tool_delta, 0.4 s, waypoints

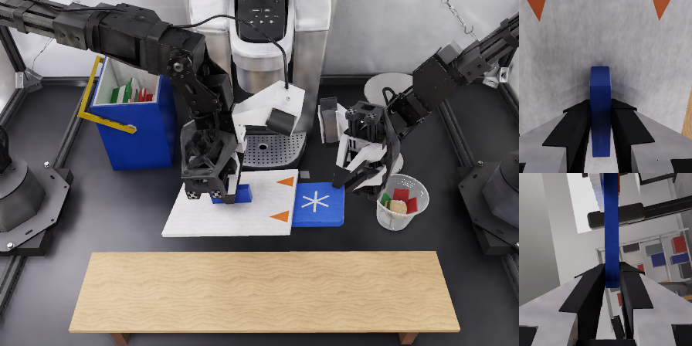R 110 459 397, -64 0 -77, 18 97 -15, 9. L -49 460 388, 18 97 -15, -15 -12 -98, 12. Camera 668, -1 74 68, 100 1 0

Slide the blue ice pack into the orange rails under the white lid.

R524499516500500500491 L500501500500500500488
